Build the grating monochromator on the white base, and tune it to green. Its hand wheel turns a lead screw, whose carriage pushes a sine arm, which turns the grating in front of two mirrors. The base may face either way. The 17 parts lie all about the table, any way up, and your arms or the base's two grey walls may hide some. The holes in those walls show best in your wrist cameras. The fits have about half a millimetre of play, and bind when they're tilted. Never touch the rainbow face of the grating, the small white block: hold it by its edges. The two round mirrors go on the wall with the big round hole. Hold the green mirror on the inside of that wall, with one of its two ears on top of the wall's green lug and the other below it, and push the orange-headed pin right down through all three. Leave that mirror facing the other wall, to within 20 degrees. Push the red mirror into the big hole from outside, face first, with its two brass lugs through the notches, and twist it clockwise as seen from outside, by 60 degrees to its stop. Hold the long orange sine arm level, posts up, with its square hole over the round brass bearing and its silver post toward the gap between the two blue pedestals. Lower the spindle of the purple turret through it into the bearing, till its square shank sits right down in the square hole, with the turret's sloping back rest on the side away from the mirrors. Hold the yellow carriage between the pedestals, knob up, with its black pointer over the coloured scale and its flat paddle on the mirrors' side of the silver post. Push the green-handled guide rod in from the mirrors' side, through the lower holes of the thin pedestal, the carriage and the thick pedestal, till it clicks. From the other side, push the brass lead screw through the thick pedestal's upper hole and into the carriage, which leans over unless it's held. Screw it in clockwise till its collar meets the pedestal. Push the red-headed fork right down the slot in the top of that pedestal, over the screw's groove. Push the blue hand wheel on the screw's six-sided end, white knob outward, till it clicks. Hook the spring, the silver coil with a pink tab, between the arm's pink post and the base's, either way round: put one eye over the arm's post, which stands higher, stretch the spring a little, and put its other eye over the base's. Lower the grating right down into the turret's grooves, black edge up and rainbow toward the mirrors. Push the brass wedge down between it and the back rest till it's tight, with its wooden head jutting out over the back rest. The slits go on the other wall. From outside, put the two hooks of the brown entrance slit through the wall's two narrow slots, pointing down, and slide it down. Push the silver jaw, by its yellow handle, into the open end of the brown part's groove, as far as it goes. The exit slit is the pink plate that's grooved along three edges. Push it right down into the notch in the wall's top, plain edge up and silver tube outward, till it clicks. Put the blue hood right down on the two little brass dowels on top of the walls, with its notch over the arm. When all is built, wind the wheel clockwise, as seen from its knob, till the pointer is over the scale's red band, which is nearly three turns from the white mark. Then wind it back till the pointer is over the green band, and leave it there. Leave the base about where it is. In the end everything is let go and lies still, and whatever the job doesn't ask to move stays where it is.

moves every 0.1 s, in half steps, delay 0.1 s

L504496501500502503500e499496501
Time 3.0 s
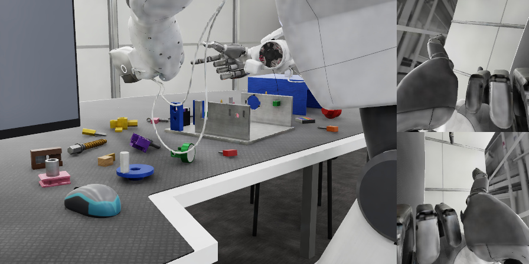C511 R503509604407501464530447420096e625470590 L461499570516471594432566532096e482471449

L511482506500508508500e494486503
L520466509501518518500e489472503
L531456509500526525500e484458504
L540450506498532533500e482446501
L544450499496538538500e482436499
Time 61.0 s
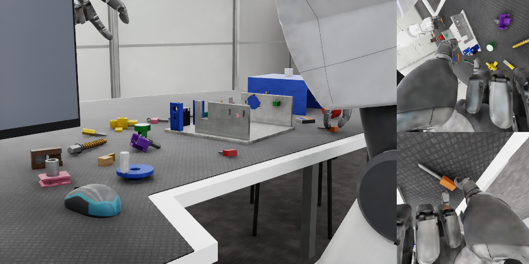C511 R590553550497600506590500544028e616430592 L458491498563577507434549557051e487412422

R499508501
R499506501
R500504500
hold
hold
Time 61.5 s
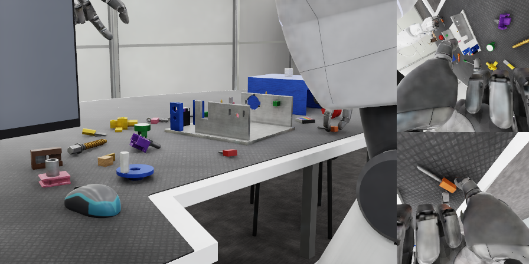C511 R590554550497600506590500544028e615432593 L458491498563577507434549557051e487412422

hold
hold
R499502501501500499472
R500502500501500499472
R500500500500500500493
R500500500500500500493
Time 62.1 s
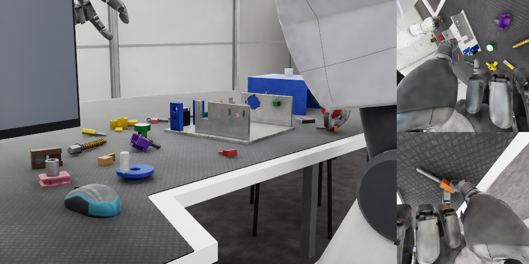C511 R590555550497600507590500544010e615431593 L458491498563577507434549557051e487412422

R500500500500500500493
hold
R500502500
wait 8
R499488501 L500510506501498501500
R499476501 L503518511501496504500
R500472500 L503522514503494506500
R500480500 L501514510503496503500
R496488501496502501493 L501516510503496503500
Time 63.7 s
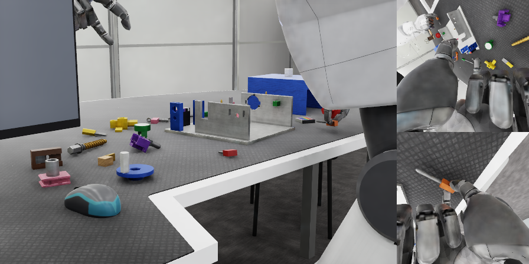C511 R590551550497600507590500544010e616428592 L458494500560579510431546556051e487413422

R494488503493506501493 L503520514503494506500e496520487
R493488504492508503493 L504524516504494507500e494522486
R493488504492506503493 L503524514504494507500
R494488506492506503493 L503524514503494506500
R493488504493506504493 L503520514504494504500
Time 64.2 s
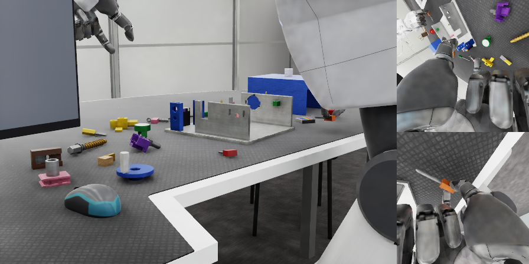C511 R588547551495600501592505539010e618425591 L459500504555582516426540554051e486416420

R493490504493506504493 L503520514503494506500
R493492504492506503493 L503522514503494506500
R493492504492506503493 L504524516503494506500e494522494
R493492504492508503493 L504524516503494506500e493524493
R491492506492508503493 L503524514506494506500
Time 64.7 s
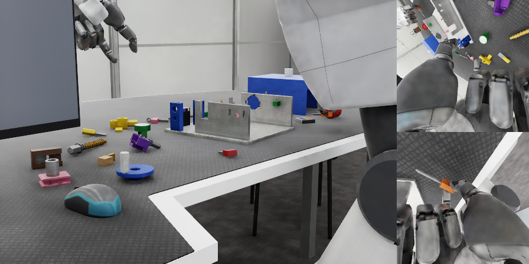C511 R586545553491599494594510533010e621425591 L460506508550584521421534551051e484419421

R491492506493506504493e530504502 L503524514504494507500
R493492504493506504493e538506502 L503526514503494506500
R493492504492506503493 L504524516503494506500
R493492504492506503493 L504524516503494506500
R491492506492506503493e531508500 L504524516504494507500
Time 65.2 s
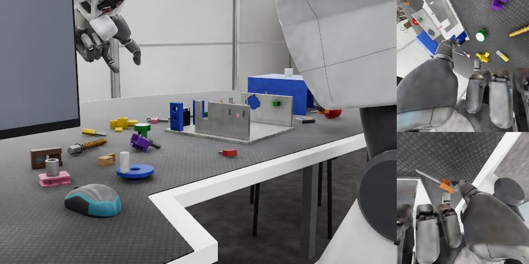C511 R584542554488598487595515526010e626426591 L461512512544586527416528547051e483422422

R491492506492508503493e541510499 L504524516504494507500
R491492506493508504493 L503524514503496506500
R493492504493506504493 L503524514503496506500
R493492504492506503493 L504524516503494506500
R493492504492506503493e544514496 L504524516503494506500
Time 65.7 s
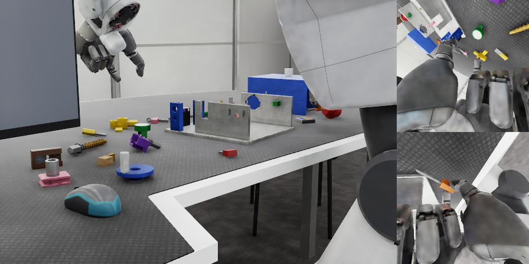C511 R581540556484597481596519518010e632427591 L462518516537587532413521544051e481425426

R493492504493506504493e557520495 L504524516503494506500
R491492506493508504493 L504524516503494506500
R491492506492508503493 L504524516506494506500
R491492506492506503493e534516494 L504524516506494506500
R493492504492506503493e544520493 L504526516503494506500
